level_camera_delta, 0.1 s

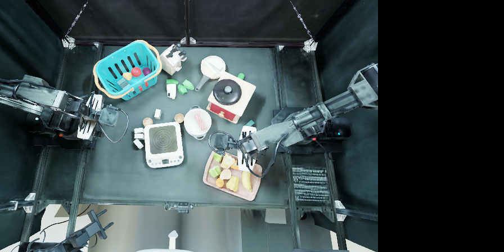R 193 776 113, 2 100 1, -19 1 -98, 57. L -306 726 209, 25 97 -5, 19 0 98, 63. Camera 876, -1 96 27, 100 1 0

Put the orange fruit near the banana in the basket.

R501508475500500500499 L500500500500500500500
